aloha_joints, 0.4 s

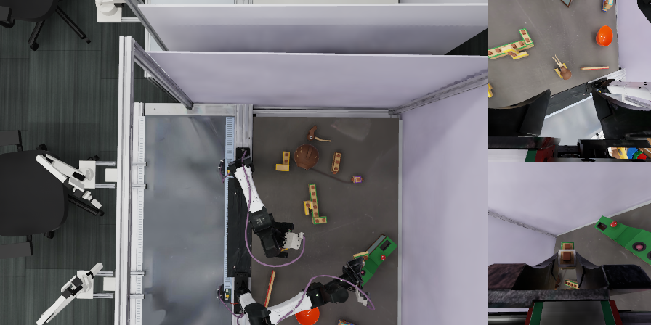R joints 19 100 81 8 -8 50, 507 -86 283, 87 44 -20, 14 -62 -77, 31. L joints -69 86 104 -70 -21 -54, 163 -8 311, 54 -41 -74, -23 -91 34, 88. Camera 56 289 2009, -3 2 -100, 100 1 -3
[-1.206, 1.498, 1.812, -1.222, -0.369, -0.940, 0.99, 0.325, 1.743, 1.419, 0.140, -0.142, 0.869, 0.35]

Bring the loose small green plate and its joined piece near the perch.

[-1.109, 1.419, 1.848, -1.092, -0.287, -0.592, 1.00, 0.392, 1.662, 1.347, 0.206, -0.307, 1.043, 0.00]
